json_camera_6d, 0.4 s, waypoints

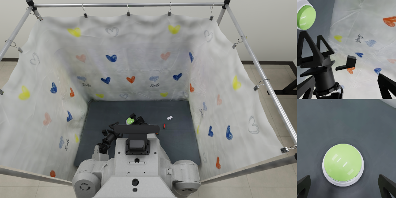R -129 197 1415, -50 -13 86, 75 -56 35, 89. L -216 214 1263, 51 -59 62, -28 -80 -53, 89. Camera 1385, 2 -52 -86
{"right": {"position": [-0.129, 0.197, 1.415], "rotation": [-0.439, -0.817, -0.374, 0.749, -0.562, 0.351], "gripper": 0.089}, "left": {"position": [-0.216, 0.214, 1.263], "rotation": [-0.813, -0.098, 0.573, -0.280, -0.798, -0.534], "gripper": 0.089}}

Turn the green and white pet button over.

{"right": {"position": [-0.135, 0.192, 1.415], "rotation": [-0.436, -0.817, -0.377, 0.746, -0.562, 0.357], "gripper": 0.090}, "left": {"position": [-0.216, 0.215, 1.260], "rotation": [-0.814, -0.086, 0.574, -0.287, -0.800, -0.527], "gripper": 0.089}}
